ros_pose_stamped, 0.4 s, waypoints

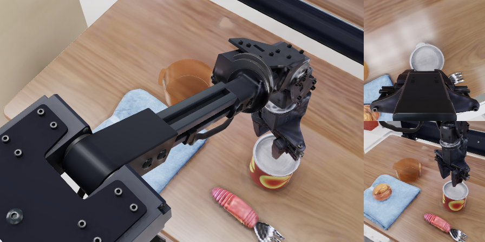R 268 -65 105, 5 -7 -100, -44 -90 4, 31. Camera -21 -113 619, 42 27 -87, 54 -84 0
pose: {position: {x: 0.2679, y: -0.0645, z: 0.1052}, orientation: {x: 0.973, y: -0.226, z: 0.033, w: 0.031}}
gripper: {position: 0.0312}

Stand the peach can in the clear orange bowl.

pose: {position: {x: 0.2662, y: -0.1001, z: 0.0976}, orientation: {x: 0.984, y: -0.176, z: 0.004, w: -0.005}}
gripper: {position: 0.0337}
